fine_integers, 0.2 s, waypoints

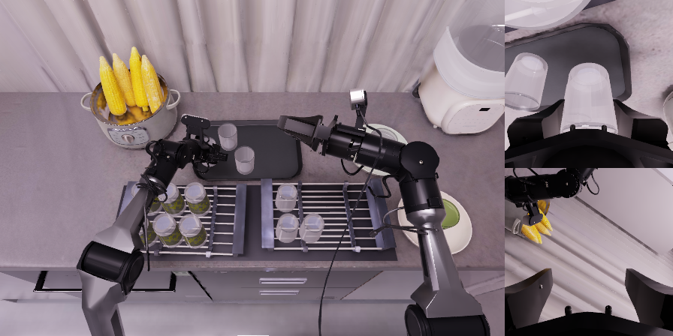R 376 -76 395, 40 92 -4, -49 25 83, 82. L 526 127 102, 58 -20 -79, 29 96 -3, 57. Camera 10 -11 859, 51 1 -86, -1 -100 -1
37631,-7552,39531,-1653,18810,15954,8194,52635,12704,10177,3581,24593,-1638,5724

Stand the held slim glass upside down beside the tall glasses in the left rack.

37195,-7437,39441,-1796,18769,16120,8332,51294,11633,13461,1919,24743,-3642,4371
